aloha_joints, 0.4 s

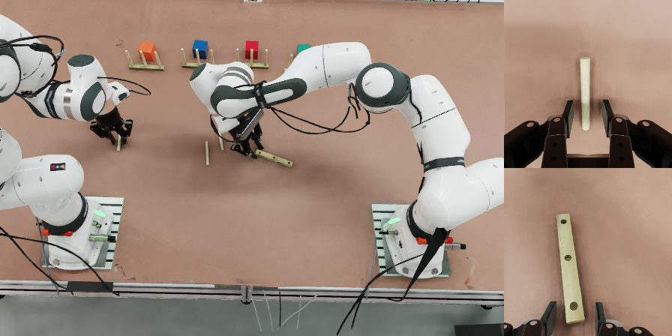R joints 25 75 60 -71 -46 78 -153, 258 -26 17, -32 -51 -80, -85 52 1, 41. L joints 13 2 -25 -166 -6 157 -11, 287 454 16, -18 -2 -98, 8 -100 0, 36. Camera -315 0 1169, 40 -1 -91, 2 -100 2
[0.232, 0.035, -0.440, -2.890, -0.108, 2.743, -0.194, 0.41, 0.442, 1.301, 1.051, -1.232, -0.810, 1.361, -2.679, 0.46]

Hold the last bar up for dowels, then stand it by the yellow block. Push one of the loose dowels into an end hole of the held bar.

[0.232, 0.035, -0.440, -2.890, -0.108, 2.743, -0.194, 0.00, 0.443, 1.301, 1.051, -1.234, -0.812, 1.361, -2.677, 0.01]
